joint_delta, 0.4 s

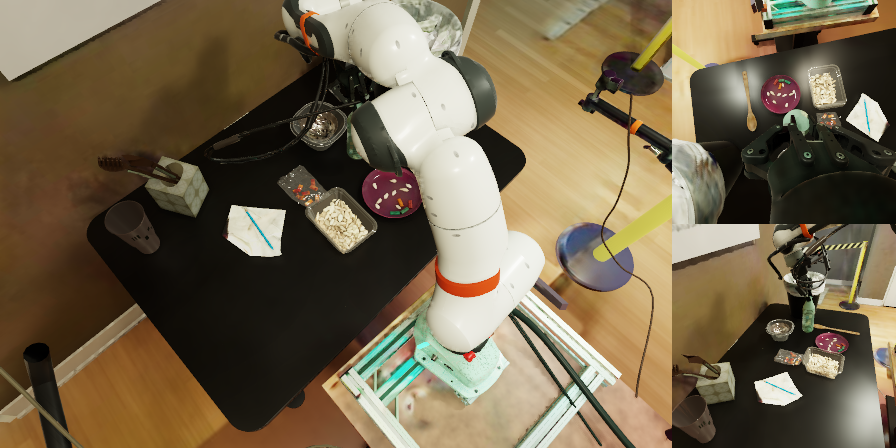R joints 4 33 -28 -84 8 89 -16, 544 -193 291, -45 6 -89, 16 99 -2, 27. Camera -17 362 1152, 35 -30 -89, -64 -77 0

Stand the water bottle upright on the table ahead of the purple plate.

R459600513585540505482485
